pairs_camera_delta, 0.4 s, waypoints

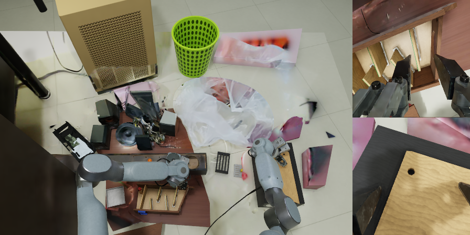R 604 222 1445, 62 26 74, 33 77 -55, 95. L 11 367 1333, 1 48 88, 92 34 -20, 27. Camera 1528, -2 -48 -88

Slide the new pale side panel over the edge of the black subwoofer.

R: position x=+2 y=+3 z=+10 rotation rx=-0.1 ry=+0.1 rz=-0.4 grip=+1 | L: grip=+1
